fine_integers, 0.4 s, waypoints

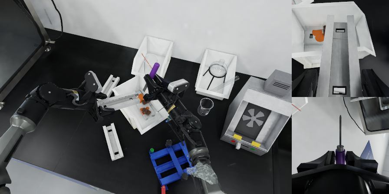R 583 99 249, 61 78 15, -76 52 39, 18. L 461 224 200, 48 -51 -71, -70 -71 4, 47. Camera 171 -8 790, 51 16 -84, 30 -95 1
58289,9912,24900,-3775,14663,10707,1786,46056,22392,19971,24545,-9866,9819,4729

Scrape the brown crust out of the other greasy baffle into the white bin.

58671,9352,25213,-3623,14702,10645,0,46023,22374,19961,24538,-9886,9780,365
